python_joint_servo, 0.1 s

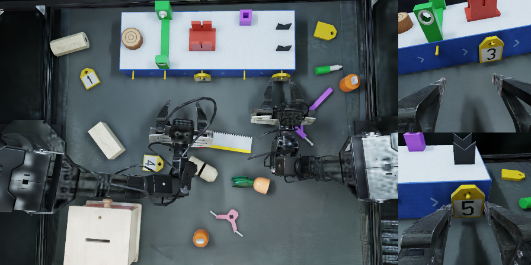R joints 4 30 44 99 -82 -15, 190 -195 43, 98 -3 -18, -3 -100 -1, 40. L joints -9 34 12 70 80 -131, 136 51 59, 94 -2 -34, -6 -99 -11, 61. Camera -5 -37 868, 8 6 -99, 0 -100 -6
right.servo_j([0.078, 0.529, 0.765, 1.736, -1.438, -0.259])
right.gripper.move(0.040)
left.servo_j([-0.161, 0.590, 0.211, 1.222, 1.400, -2.281])
left.gripper.move(0.061)

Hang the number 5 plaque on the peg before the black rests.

right.servo_j([0.076, 0.529, 0.766, 1.733, -1.436, -0.259])
right.gripper.move(0.033)
